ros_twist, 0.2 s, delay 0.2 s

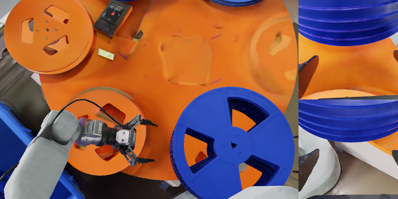R 59 -370 65, 45 67 -59, 83 -55 0, 100. L 282 -28 60, -48 -72 -50, -83 56 0, 100. Camera 178 54 1206, 20 -11 -97, -48 -88 0

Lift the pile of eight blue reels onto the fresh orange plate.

right_twist: {linear: {x: 0.003, y: 0.003, z: -0.003}, angular: {x: 0.00, y: 0.00, z: 0.00}}
right_gripper: {position: 0.100}
left_twist: {linear: {x: -0.003, y: -0.003, z: -0.005}, angular: {x: 0.00, y: 0.00, z: 0.00}}
left_gripper: {position: 0.100}
